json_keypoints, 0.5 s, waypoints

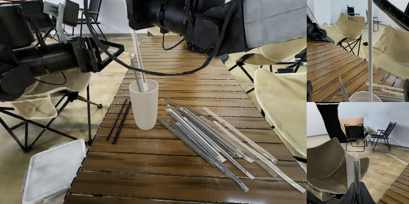R 420 117 358, 70 71 9, 71 -70 1, 5. L 387 171 267, 66 -75 -1, -74 -65 18, 97. Camera 10 16 387, 80 11 -59, 12 -99 -2
{"right": {"points": [336.3, 31.8, 346.9, 411.1, 125.8, 357.5, 428.8, 108.5, 357.7]}, "left": {"points": [307.8, 260.6, 267.2, 344.0, 132.4, 276.9, 430.6, 209.1, 256.3]}}

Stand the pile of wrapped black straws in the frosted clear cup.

{"right": {"points": [324.7, 19.6, 237.3, 400.2, 112.1, 253.9, 416.6, 95.8, 254.1]}, "left": {"points": [300.4, 275.6, 125.0, 312.2, 142.6, 117.2, 413.1, 203.9, 117.9]}}
